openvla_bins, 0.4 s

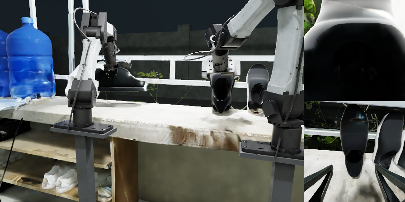R 287 -104 962, 28 39 88, 95 1 -31, 98. L -188 -103 1177, 18 97 14, 0 14 -99, 69. Camera 241, 0 -98 -18

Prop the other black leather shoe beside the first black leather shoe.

128 128 128 128 128 128 255 128 128 127 129 128 128 73
